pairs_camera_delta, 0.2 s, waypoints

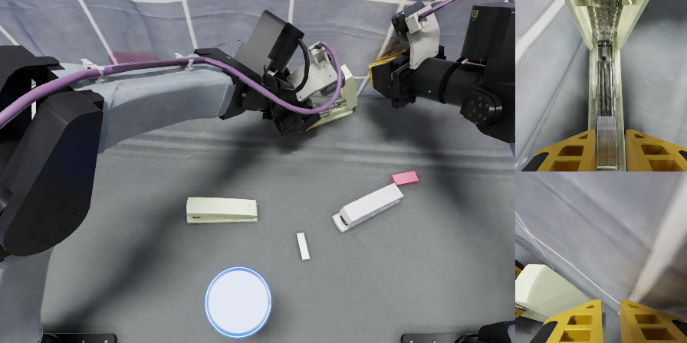R 202 -176 556, -50 -41 76, 81 -53 25, 8. L 97 -112 612, 64 7 77, 37 84 -38, 16. Camera 554, 0 -41 -91

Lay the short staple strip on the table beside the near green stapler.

R: position x=+0 y=+0 z=+0 rotation rx=+0.1 ry=+0.0 rz=+0.0 grip=-1 | L: position x=-1 y=+2 z=+6 rotation rx=-0.4 ry=-0.4 rz=+0.0 grip=-1
